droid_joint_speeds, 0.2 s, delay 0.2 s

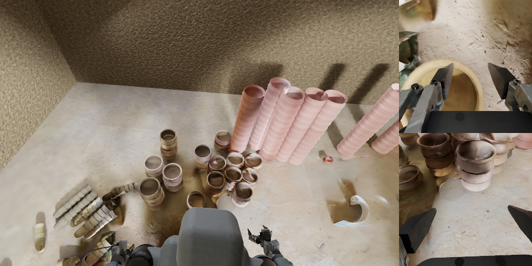R joints -119 53 43 113 31 -3 -11, 306 -327 235, 79 23 -57, 28 -96 -1, 101. L joints 122 -66 -52 -102 -34 16 8, 158 458 112, 58 7 -81, 17 -98 4, 52. Camera -92 33 1547, 65 3 -75, 9 -100 3

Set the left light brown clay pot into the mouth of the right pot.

[0.00, 0.00, 0.00, 0.00, 0.00, 0.00, 0.00, 0.00, 0.17, -0.13, 0.06, -0.02, 0.10, -0.19, 0.00, 0.49]
